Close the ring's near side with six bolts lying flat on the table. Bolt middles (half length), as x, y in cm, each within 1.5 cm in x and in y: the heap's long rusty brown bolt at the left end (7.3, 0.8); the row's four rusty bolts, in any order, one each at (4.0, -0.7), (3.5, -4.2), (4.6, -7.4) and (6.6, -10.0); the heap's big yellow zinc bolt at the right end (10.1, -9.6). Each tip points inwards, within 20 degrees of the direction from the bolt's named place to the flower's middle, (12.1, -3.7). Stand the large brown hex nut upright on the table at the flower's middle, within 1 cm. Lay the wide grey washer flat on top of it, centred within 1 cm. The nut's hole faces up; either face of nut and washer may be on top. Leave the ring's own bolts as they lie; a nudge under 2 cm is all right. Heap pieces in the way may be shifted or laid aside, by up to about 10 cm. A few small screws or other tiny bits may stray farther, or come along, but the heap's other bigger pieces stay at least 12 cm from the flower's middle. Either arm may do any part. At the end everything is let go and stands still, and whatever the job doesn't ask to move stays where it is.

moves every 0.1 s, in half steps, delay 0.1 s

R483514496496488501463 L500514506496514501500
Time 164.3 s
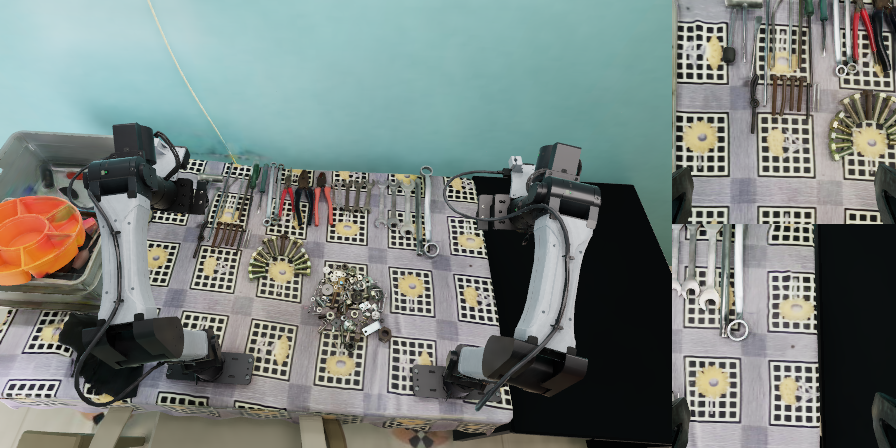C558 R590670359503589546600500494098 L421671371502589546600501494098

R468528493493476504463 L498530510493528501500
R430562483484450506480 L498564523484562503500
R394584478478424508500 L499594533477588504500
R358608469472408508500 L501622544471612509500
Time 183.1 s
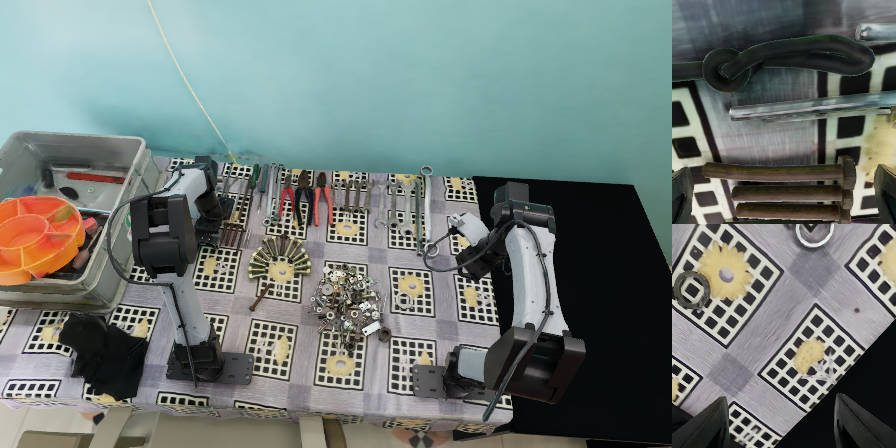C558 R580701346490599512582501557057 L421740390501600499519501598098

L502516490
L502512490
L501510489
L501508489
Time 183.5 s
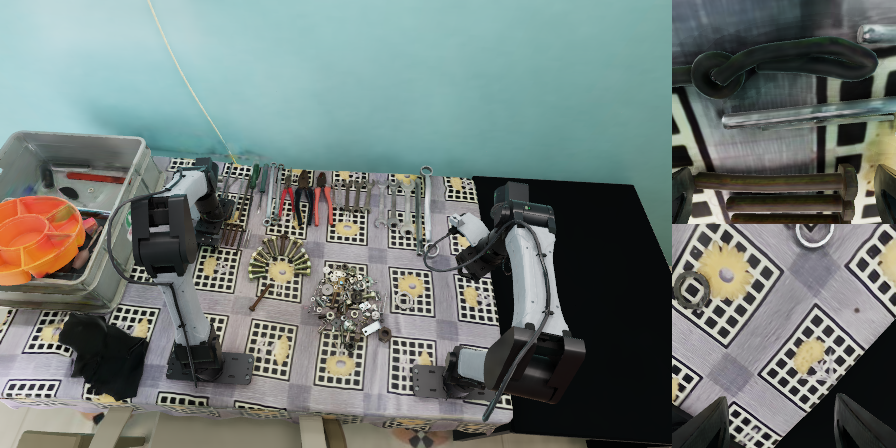C558 R580701346490599512582501557057 L421741391501600500519500598098

L501508486
L501508486
L501508486
L501508486
L501508486
L501506489
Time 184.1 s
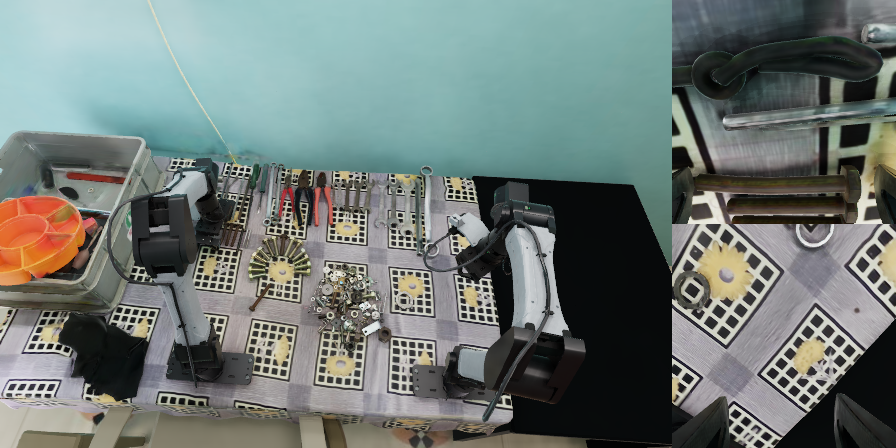C558 R580701346490599512582501557057 L421742390501600499519501598098

L500502494
L500498500
hold
L500500500500500500474
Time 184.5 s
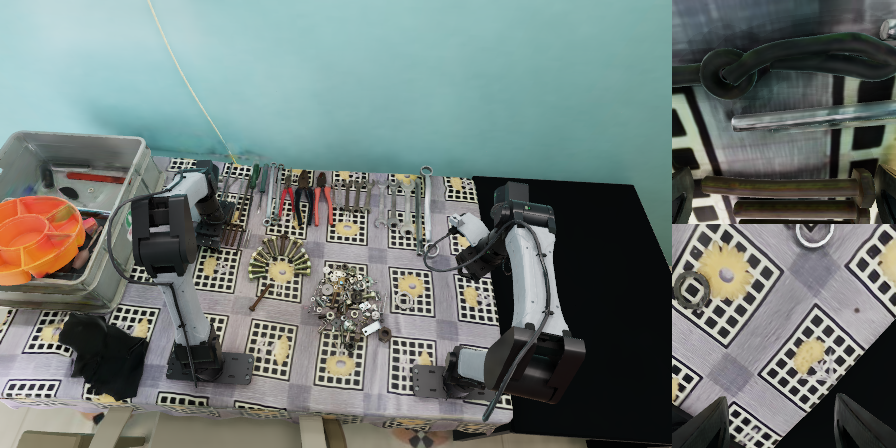C558 R580701346490599512582501557057 L421742389501600498519502598098

L500500500500500500474
L500500500500500500485
L500498500500500500490
L500500500500500500490
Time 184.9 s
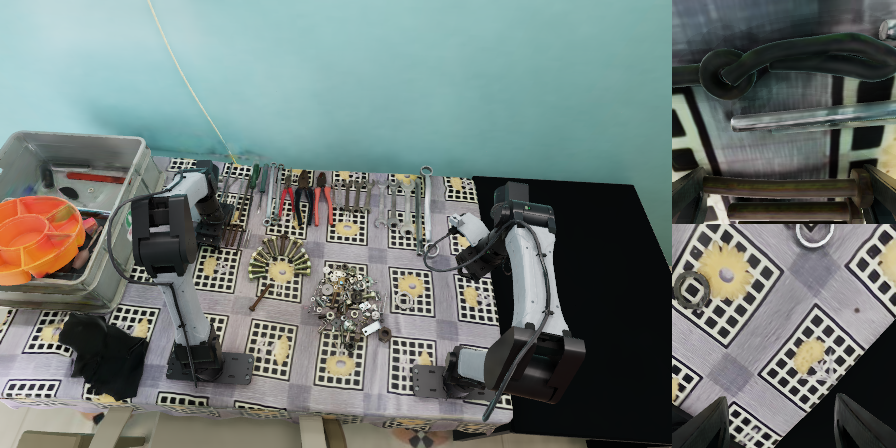C558 R580701346490599512582501557057 L421742389501600498519502598082

L500500500500500500490
L500488500
L500478500
L503458497500504500490
L505436496500508500490
L515420487503534500490
L526410481506560500490
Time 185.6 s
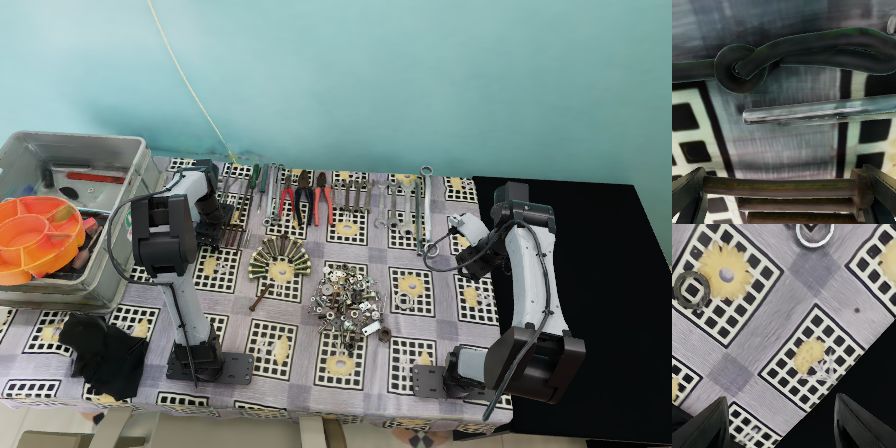C558 R580701346490599512582501557057 L422741388501600496521504598082

L541422459507600499490
L560442444504630499490
L576466422502654499490
L582480414500664500490
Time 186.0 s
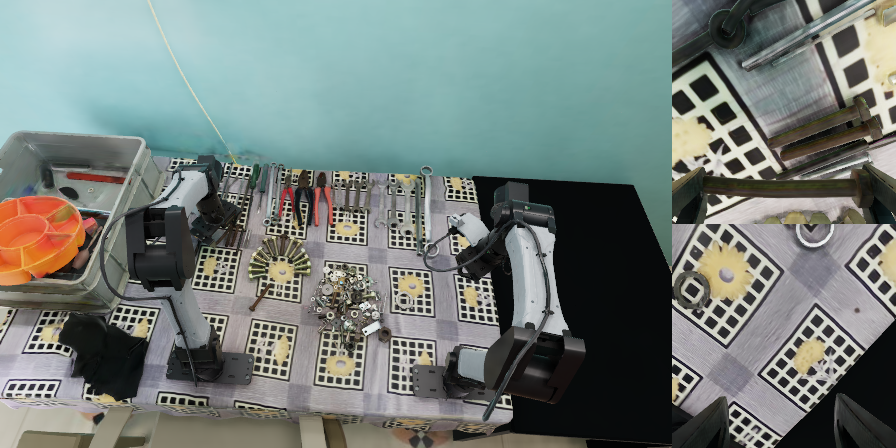C558 R580701346490599512582501557057 L427732382500600498562501578082

L586482413502670499490
L587480417506672498490
L590478420507672496490
L590480420508670493490
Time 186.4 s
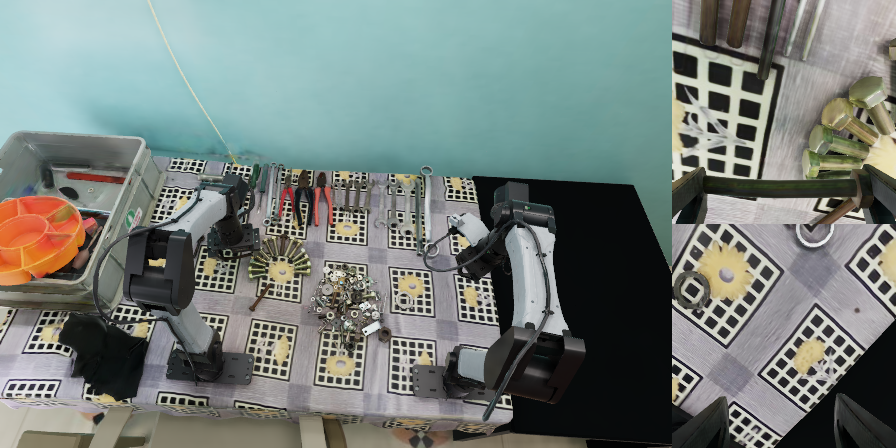C558 R580701346490599512582501557057 L440731366498600495600502506082

L588482422508670493490
L585486424505668493490
L578494431505666493490
L572502436503664495490
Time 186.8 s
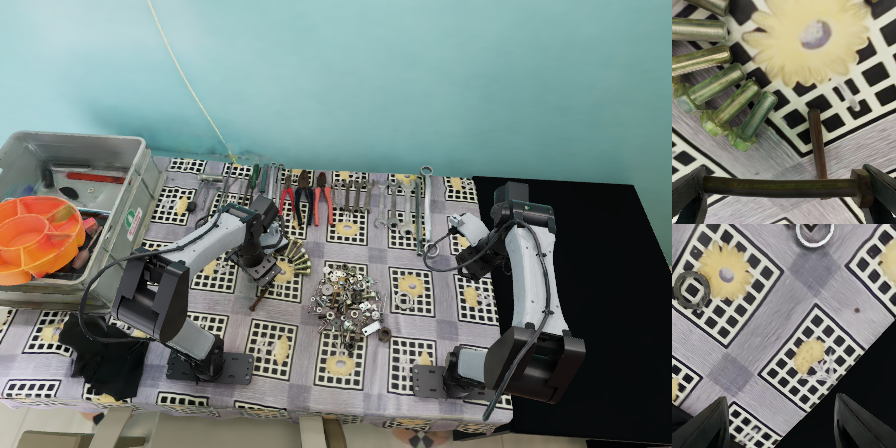C558 R580701346490599512582501557057 L454731352497600497569500428082

L558518448502642493490
L553528460503622492490
L538534480505582490490
L532538494507554489490
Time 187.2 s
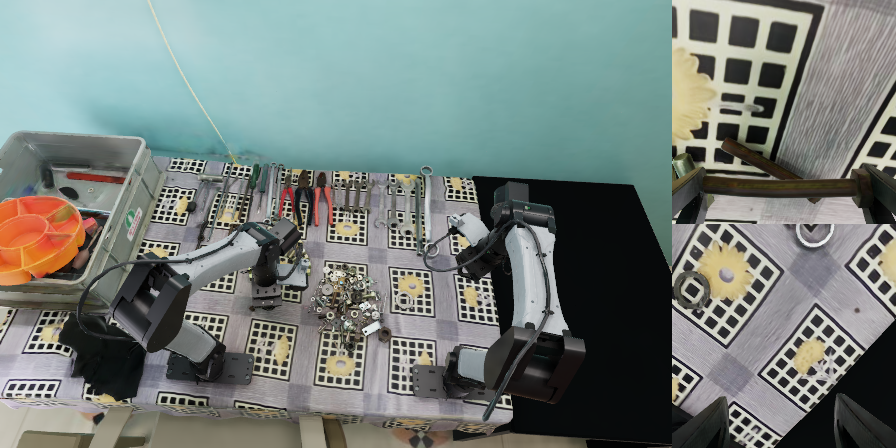C558 R580701346490599512582501557057 L461735343494600496507497400082

L525530505507528489490
L523526509505516490490
L522512507503510492490
L521504506503506492490
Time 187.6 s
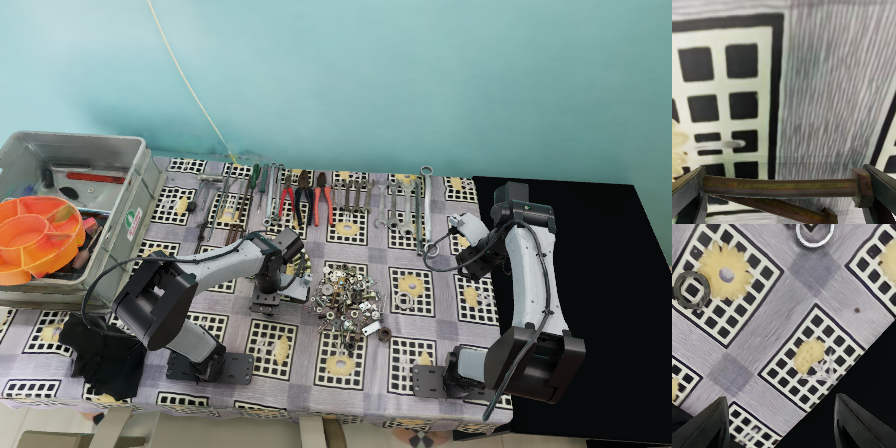C558 R580701346490599512582501557057 L462741342496600498491498400082

L518498503502504493490
L516498500500504494490
L514498498500504494490
L514498498
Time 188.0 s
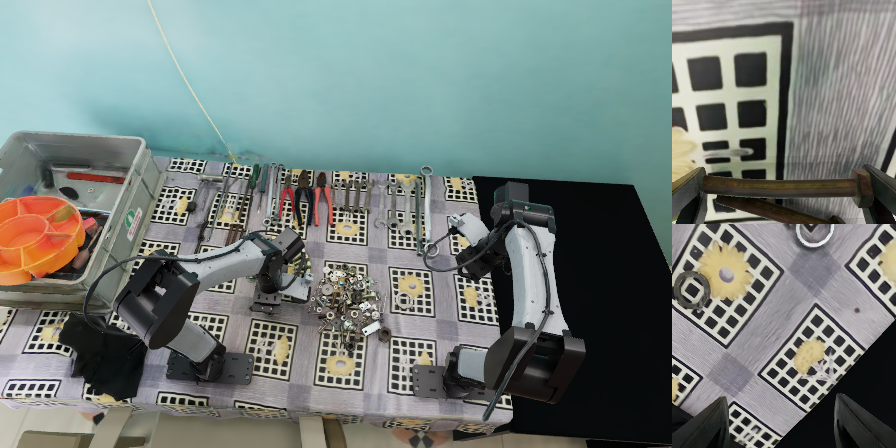C558 R580701346490599512582501557057 L463741343497600500490499400082

L513498497
L513498497
L513498497
L513496497
L513496497
L513496497
L513496497
L515504490
L514510485
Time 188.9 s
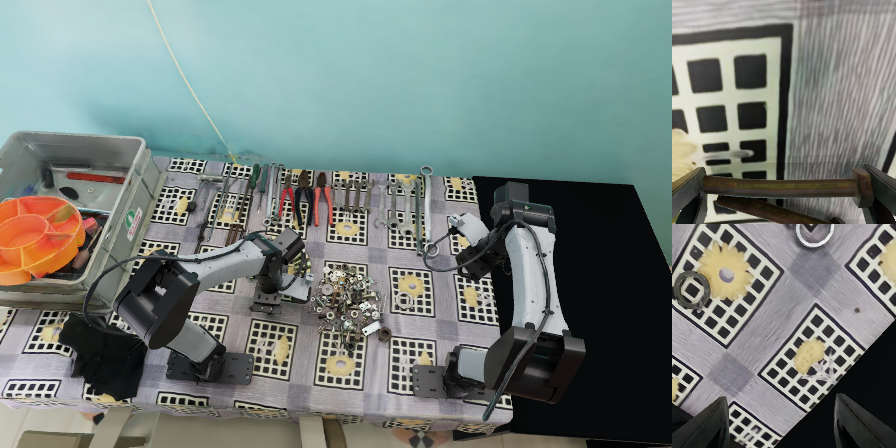C558 R580701346490599512582501557057 L463741343497600500489500401082

L511510485
L509504492
L510498499500496494517
L511496501500496494517
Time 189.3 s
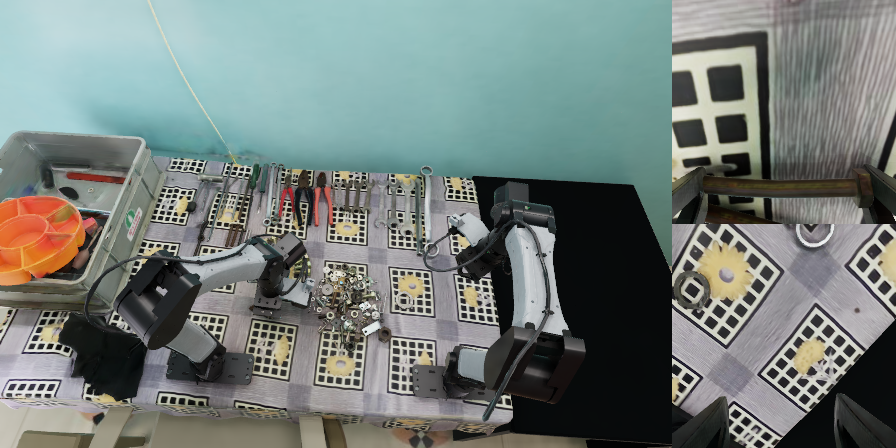C558 R580701346490599512582501557057 L464743341497600500487499401084

L510496499499496496512
L510496499
L510496499
L510496499
L510484499
L510470499
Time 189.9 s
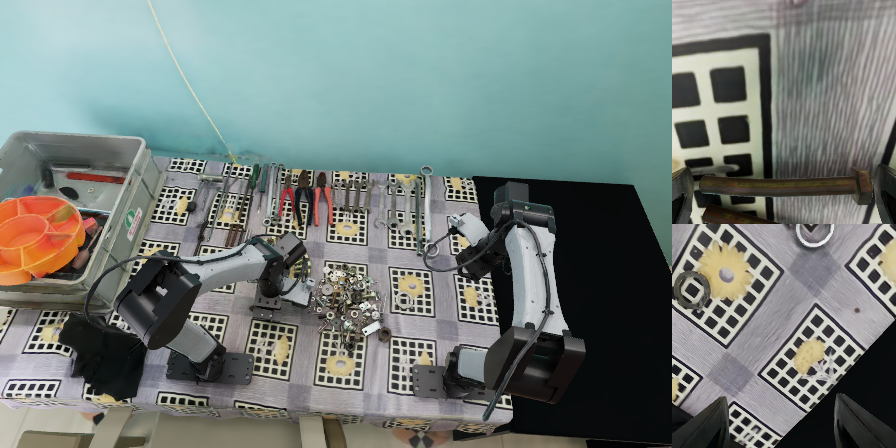C558 R580701346490599512582501557057 L464743341497600500487499401098

L508444501499494496500
L508422503500490494500
L496410514500464494500
L480414523499438496500
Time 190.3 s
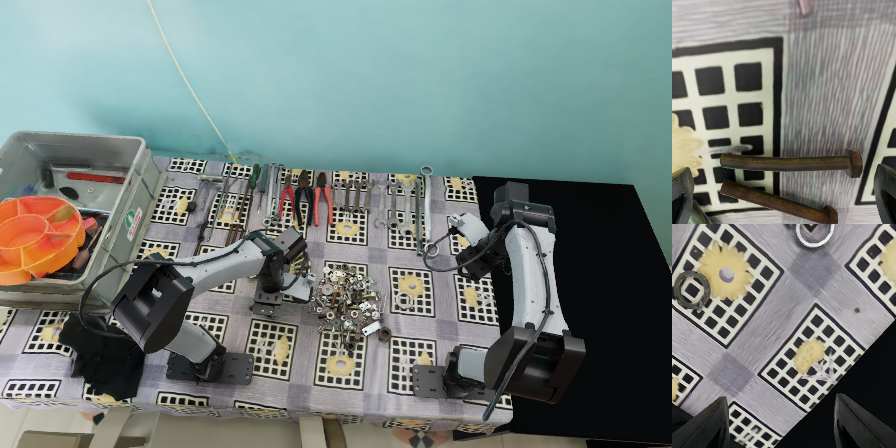C558 R580701346490599512582501557057 L465736342498600501490501401098

L459438535496396498500
L445460547494366500500
L437478562496346498500
L435488574496336498500
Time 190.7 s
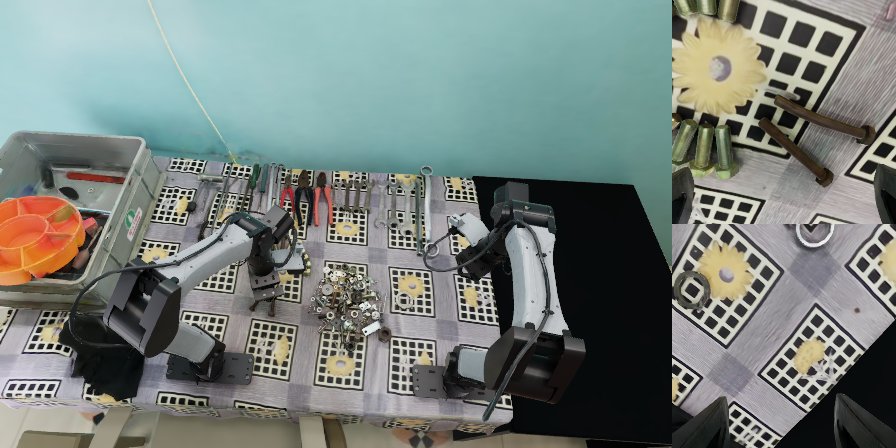C558 R580701346490599512582501557057 L459728350498600501538501407098

L432494587497332497495
L432492595500330497495
L430490600502328499500
L430492600502328499500
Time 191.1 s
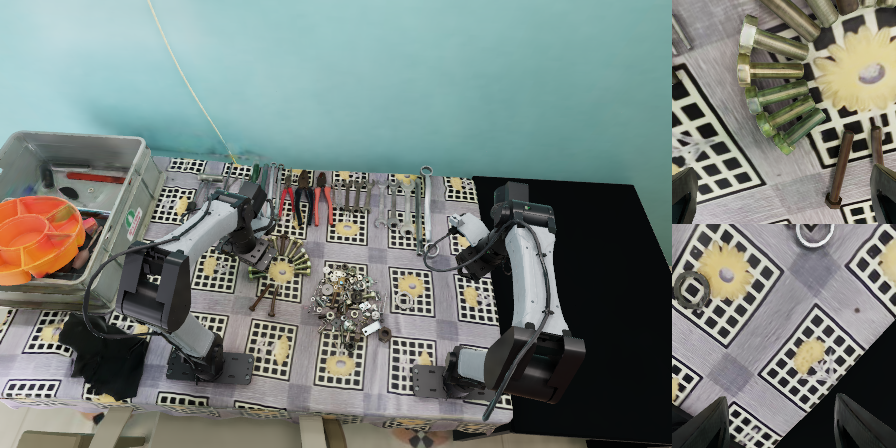C558 R580701346490599512582501557057 L446728364498600498594501466093

L430492597502328499500
L431494591502326499500
L437498580502326499500
L441502572499326498500
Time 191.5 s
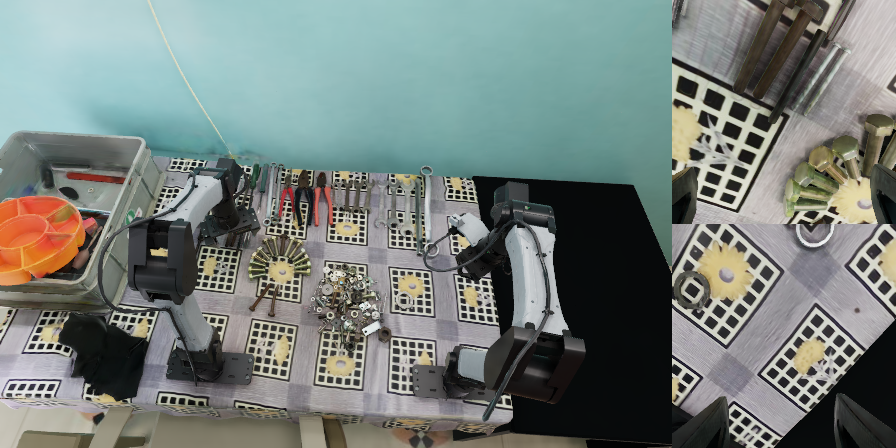C558 R580701346490599512582501557057 L435727380499600499588501548093

L452512554499348498500
L460516545499368498500
L474520525497408500500
L483520520500438500500
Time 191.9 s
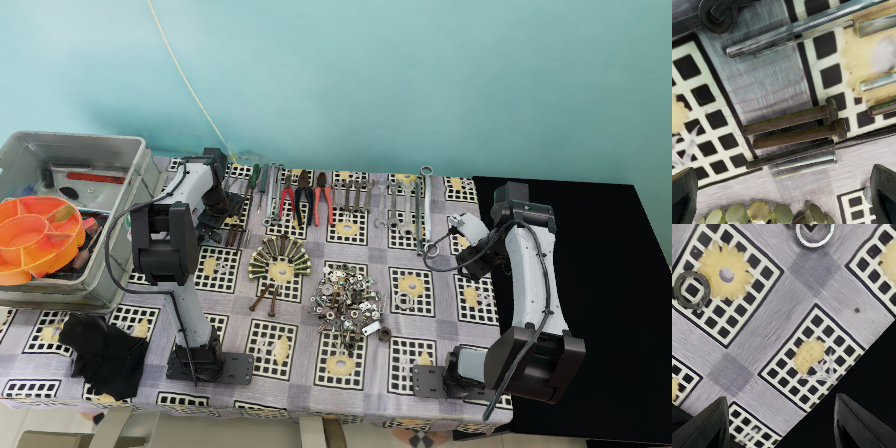C558 R580701346490599512582501557057 L428730388500600498535501594093

L490518513500464500500
L492514512503478500500
L491510508500486500500
L493508504500490500500
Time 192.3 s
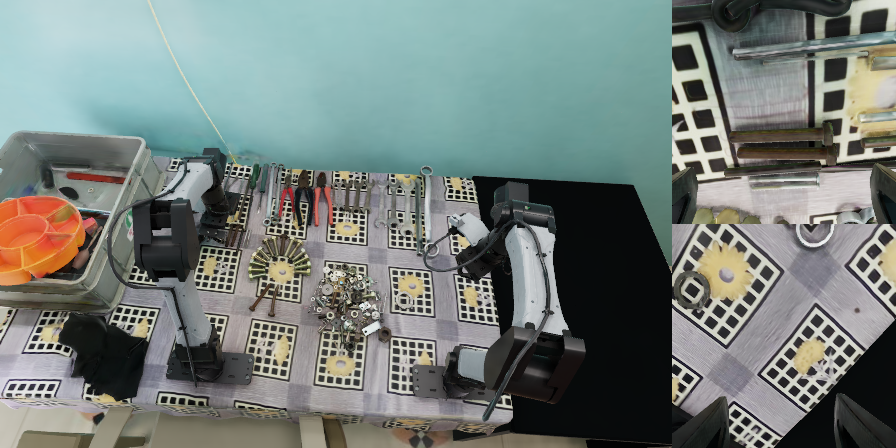C558 R580701346490599512582501557057 L427732390500600499518501598093

L492508499497492500500
L492506499498494501500
L492506499
L492506499
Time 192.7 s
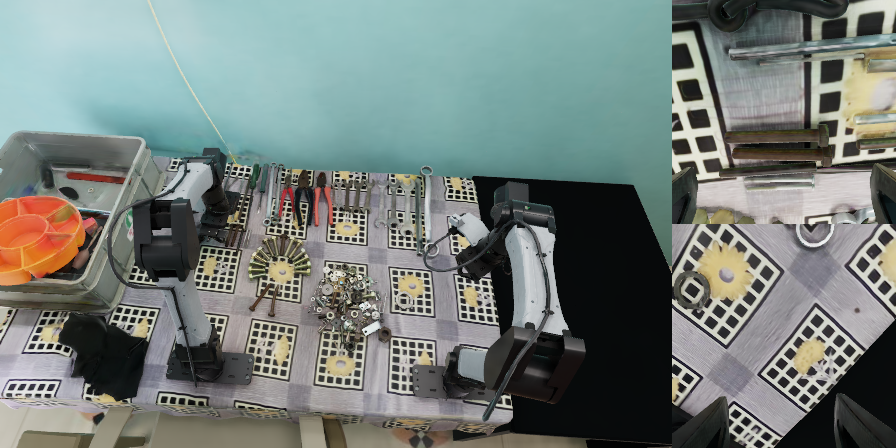C558 R580701346490599512582501557057 L427732391500600500517500599093

L490506498
L490506498
L490506498
L492506497
L492506497
L493506498
L493506498
L492510497
L493514495
L492526494
L493536492
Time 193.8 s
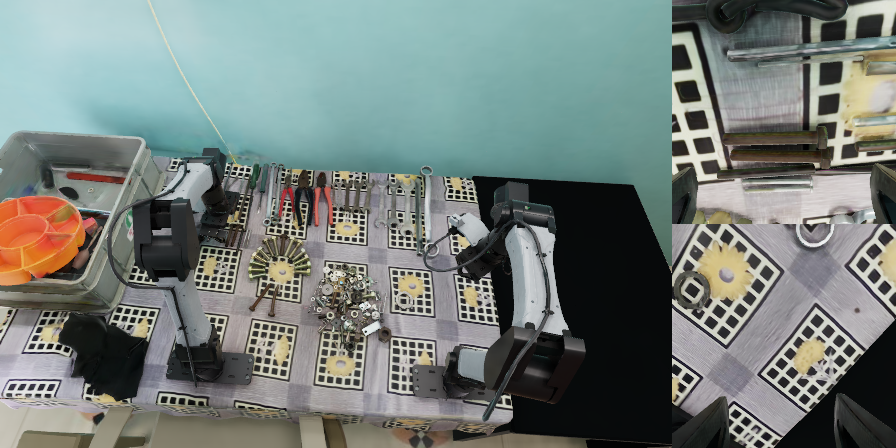C558 R580701346490599512582501557057 L427733391500600500516500599093

L493542495
L493544498
L494540500
L494536500
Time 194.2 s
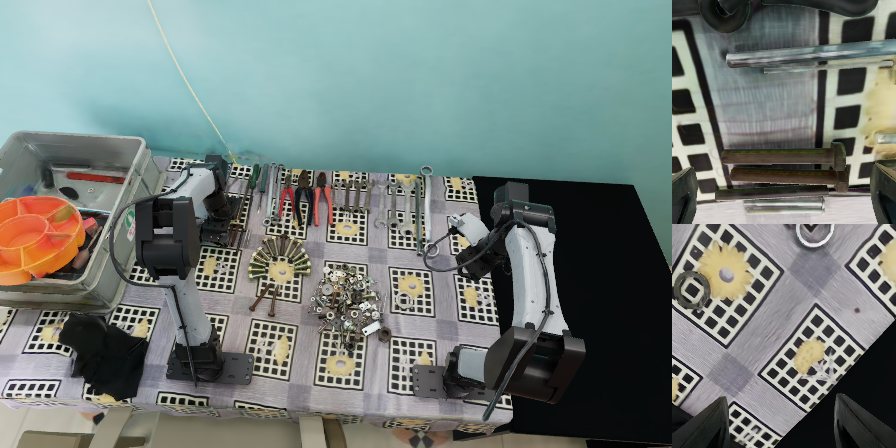C558 R580701346490599512582501557057 L427738389501600499516501599093

L493526498
L493520498
L493514498
L493510498
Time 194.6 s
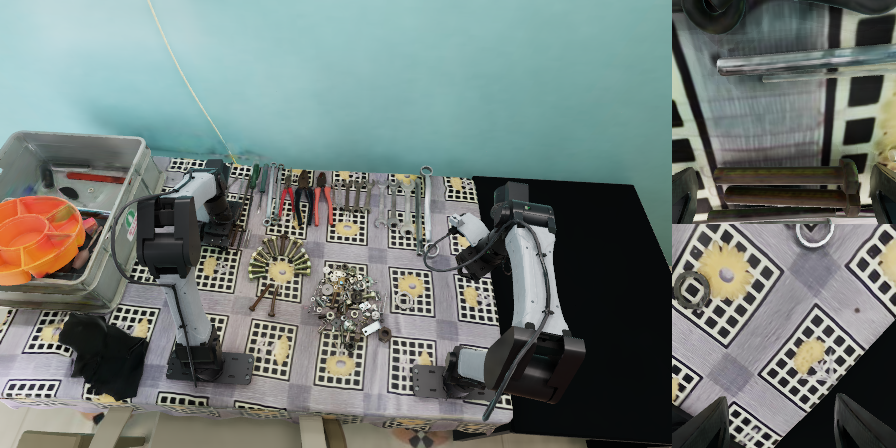C558 R580701346490599512582501557057 L427742389500600499516501599093

L495508497
L493508495
L493508495
L493506495
L495506494
L495506494
L495506494
L496504495
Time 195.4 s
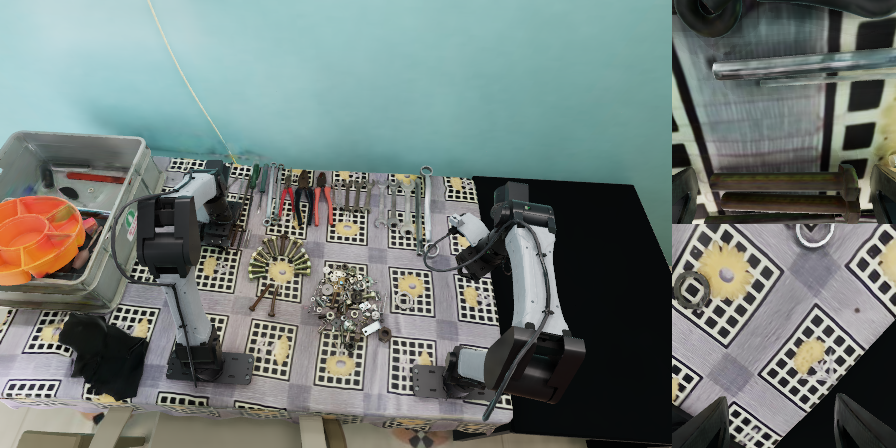C558 R580701346490599512582501557057 L427742390500600500516500599093

L495504497
L495504497
L495504497
L496502495
L496502495
L496502495
L496502495
L497502497
L497502497
L497502497
L496502498
L496502498
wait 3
L499500498498500501467
L499500498500500500467
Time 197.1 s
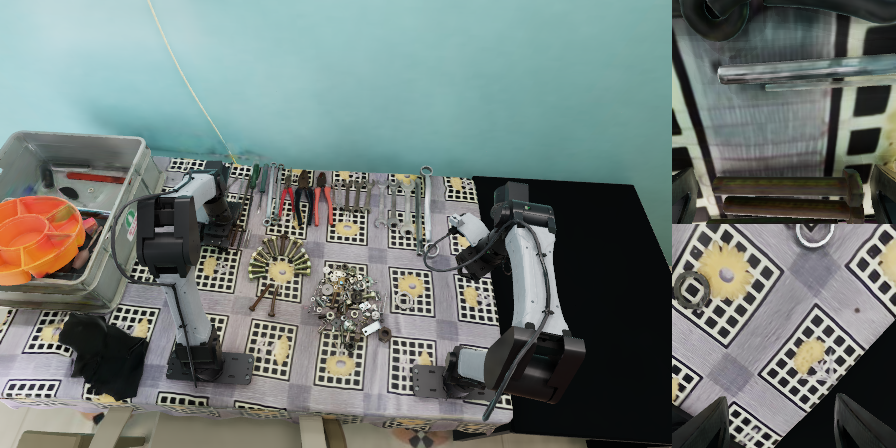C558 R580701346490599512582501557057 L427743389500600499515501599086

L499500498498500501482
L499500498497500500490
L499500496497500500490
L499500496497500500490
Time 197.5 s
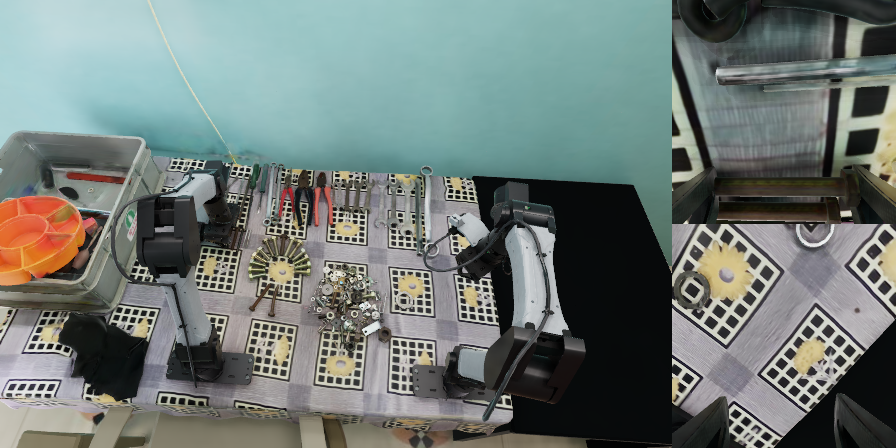C558 R580701346490599512582501557057 L427743389500600499515500599071

L500490497
L499480496
L500458494497504500490
L503438495500508500490
L520424486503538500490
L535416473504568499490
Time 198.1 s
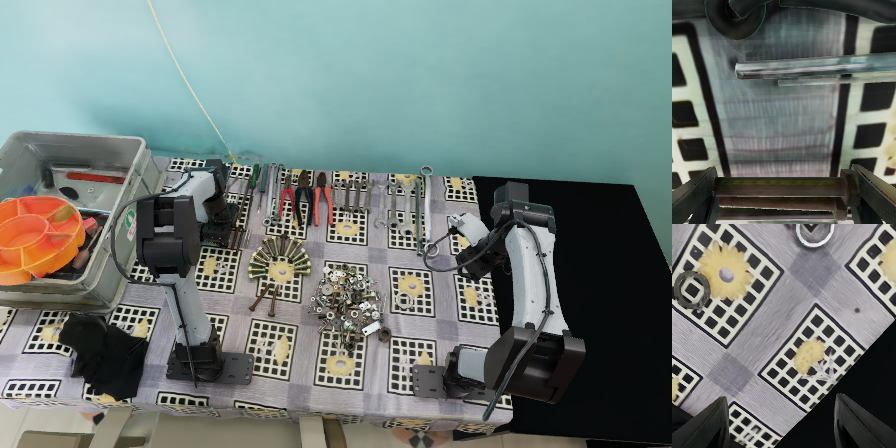C558 R580701346490599512582501557057 L426741388500600496516504599071

L556424452506610498490
L577438436506640498490
L593462412504660499490
L600474404502670499490
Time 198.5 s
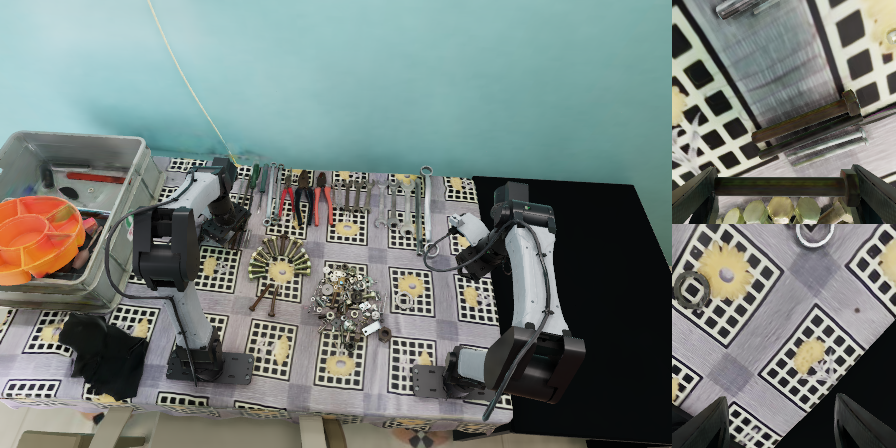C558 R580701346490599512582501557057 L434733381500600497560502580071

L604478403504672499490
L606476409507672496490
L605478410508672493490
L603480414508672493490
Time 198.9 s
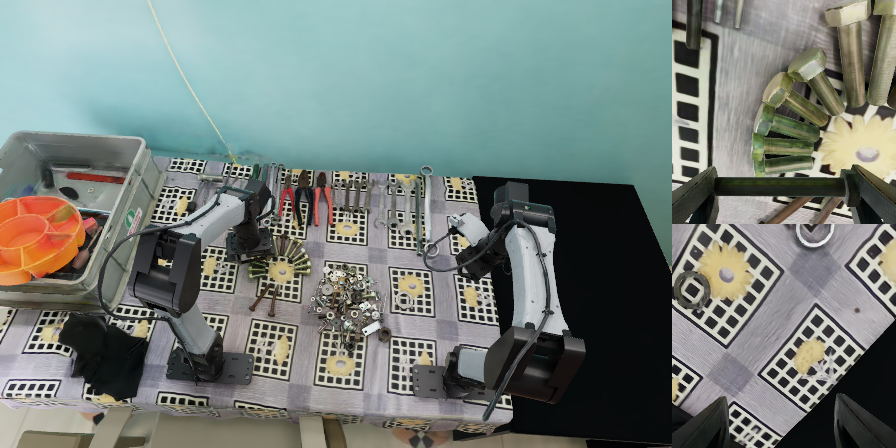C558 R580701346490599512582501557057 L451732363498600494600503508071

L597490422506670492490
L591498428506670492490
L574512442505650490490
L564522455507632489490
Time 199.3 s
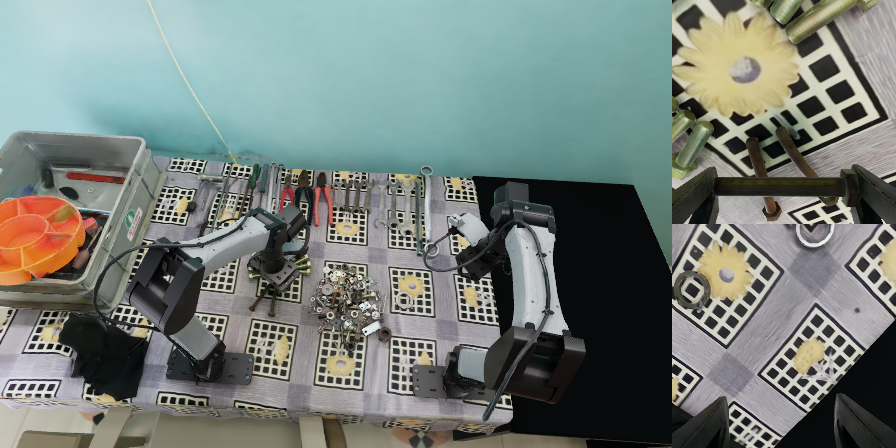C558 R580701346490599512582501557057 L466733349495600495572500430071

L547528478508592488490
L537530494508560488490
L526526506507534489490
L523522509506520492490
